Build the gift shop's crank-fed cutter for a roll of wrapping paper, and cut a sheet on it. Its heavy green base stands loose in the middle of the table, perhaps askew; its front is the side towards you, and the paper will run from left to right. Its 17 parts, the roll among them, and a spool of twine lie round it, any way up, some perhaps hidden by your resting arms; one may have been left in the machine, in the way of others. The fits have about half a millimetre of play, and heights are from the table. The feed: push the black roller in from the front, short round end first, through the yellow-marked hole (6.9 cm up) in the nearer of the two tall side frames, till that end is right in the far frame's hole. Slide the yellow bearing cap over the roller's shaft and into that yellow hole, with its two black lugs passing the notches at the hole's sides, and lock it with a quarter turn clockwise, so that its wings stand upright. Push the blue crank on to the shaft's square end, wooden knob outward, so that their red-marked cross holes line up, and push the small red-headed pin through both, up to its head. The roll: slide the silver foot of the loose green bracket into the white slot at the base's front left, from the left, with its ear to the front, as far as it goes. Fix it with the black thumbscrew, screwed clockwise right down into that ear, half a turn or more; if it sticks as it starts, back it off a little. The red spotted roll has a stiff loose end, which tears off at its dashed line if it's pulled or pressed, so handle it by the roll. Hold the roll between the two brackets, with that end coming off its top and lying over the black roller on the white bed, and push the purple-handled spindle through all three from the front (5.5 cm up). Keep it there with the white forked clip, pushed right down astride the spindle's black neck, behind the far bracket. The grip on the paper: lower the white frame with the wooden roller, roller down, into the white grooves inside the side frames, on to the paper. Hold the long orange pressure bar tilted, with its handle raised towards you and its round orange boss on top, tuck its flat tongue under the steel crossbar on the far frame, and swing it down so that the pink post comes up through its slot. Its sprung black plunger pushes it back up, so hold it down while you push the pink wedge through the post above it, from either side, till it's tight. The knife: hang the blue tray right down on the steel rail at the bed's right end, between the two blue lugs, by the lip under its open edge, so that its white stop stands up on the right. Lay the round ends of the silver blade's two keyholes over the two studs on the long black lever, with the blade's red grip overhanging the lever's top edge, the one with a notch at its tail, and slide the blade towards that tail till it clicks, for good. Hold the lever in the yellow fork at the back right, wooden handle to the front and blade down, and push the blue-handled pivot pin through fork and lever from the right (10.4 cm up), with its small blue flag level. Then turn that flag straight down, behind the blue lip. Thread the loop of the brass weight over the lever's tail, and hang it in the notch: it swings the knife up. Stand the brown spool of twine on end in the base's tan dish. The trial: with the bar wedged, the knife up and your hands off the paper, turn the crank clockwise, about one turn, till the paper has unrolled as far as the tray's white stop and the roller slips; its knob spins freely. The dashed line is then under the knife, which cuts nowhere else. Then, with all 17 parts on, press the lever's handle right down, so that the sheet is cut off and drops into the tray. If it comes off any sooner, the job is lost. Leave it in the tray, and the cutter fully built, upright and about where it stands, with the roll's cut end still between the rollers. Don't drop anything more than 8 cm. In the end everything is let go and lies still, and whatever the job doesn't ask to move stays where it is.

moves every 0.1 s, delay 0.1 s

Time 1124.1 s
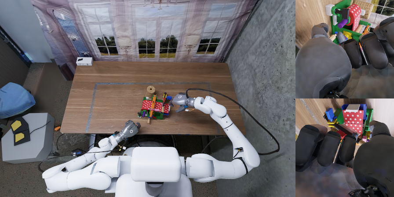C561 R552777386505600507555503417031e632738296 L481813370498567574571449549024e390740271

R469487493514470491500e489506535 L475481510481480485500e499488482
R468489495514470491500 L474481512481480486500e503498473
R470491496514470491500 L472479514481480486500
R472495499513472491500 L473478517482480486500
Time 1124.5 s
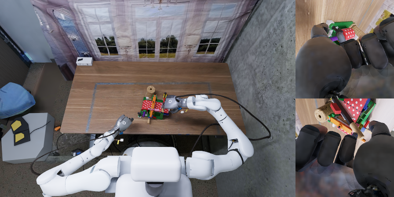C561 R541774383511595529585506448031e629739309 L470808374495587549541457581024e388735266

R476499501512474492500 L473478517482480486500
R483507506509481494500 L474479517482480486500
R488512509505488497500 L474478519483479486500
R494509506502495499500 L473478521483479486505
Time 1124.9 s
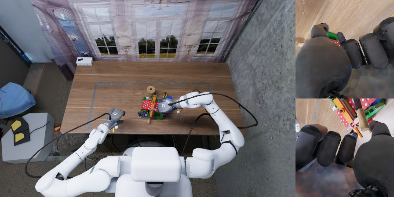C561 R533776383509589545597502477031e622741320 L459802380503598521507479597024e389736263

R497502501 L474479521482479485505
Re505492500 L474479522483479486500
Re506490500 L473481522483479486500
L476483520483480486500
